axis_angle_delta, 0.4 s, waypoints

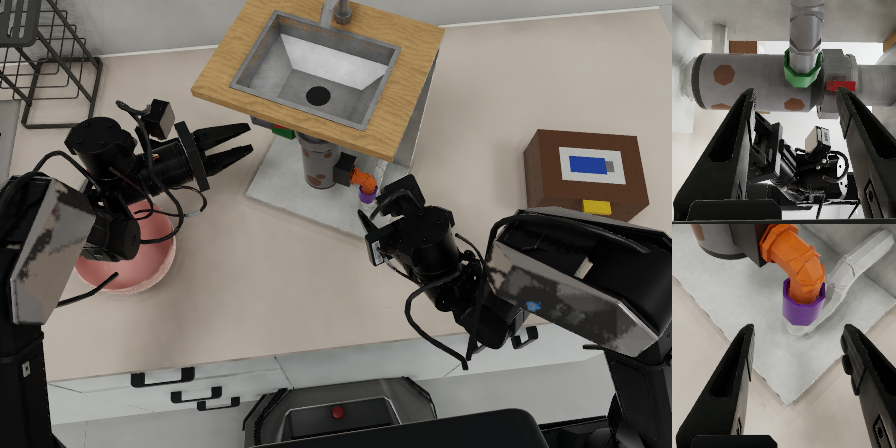R 373 -89 87, 85 28 -45, 31 -95 0, 49. L 467 96 165, 32 -94 -6, 2 -6 100, 43. Camera 54 20 763, 41 -6 -91, -14 -99 0

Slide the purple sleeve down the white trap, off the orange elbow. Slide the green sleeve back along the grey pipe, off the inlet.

right position: 4.1 0.8 -1.6; rotation: -0.98 -0.18 -0.08 1.2; gripper: 4.8
left position: 1.8 -5.3 0.5; rotation: -0.72 0.31 -0.62 1.5; gripper: 4.1
